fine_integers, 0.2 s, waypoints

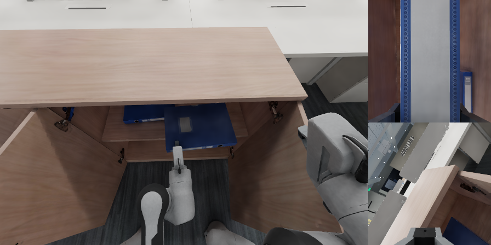R 339 -285 966, 94 -3 -33, -30 -49 -82, 0. L 431 7 647, 100 8 -1, -1 0 -100, 35. Camera 221 -11 1248, 48 -3 -88, -4 -100 1
33868,-28543,96552,-18731,11227,-13582,0,43140,664,64691,-12513,11572,-11498,3544

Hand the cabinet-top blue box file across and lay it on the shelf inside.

33637,-31980,96871,-19284,11252,-13562,0,44822,-1429,62727,-12530,11365,-11403,0
